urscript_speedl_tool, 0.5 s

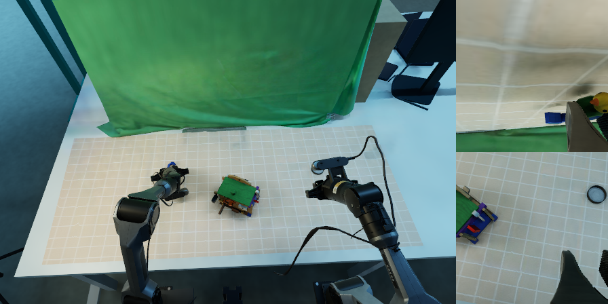R 263 759 387, -13 82 56, 97 0 22, 26. L -260 1003 581, -25 73 64, -96 -7 -29, 19. Camera 1027, -2 83 56, 100 2 0

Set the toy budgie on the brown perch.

speedl(in_tool([0.000, 0.000, 0.000, 0.00, 0.00, 0.00]), a=5) # right
rq_move(188) # right
speedl(in_tool([-0.002, 0.000, -0.001, 0.00, -0.01, 0.00]), a=5) # left
rq_move(255) # left
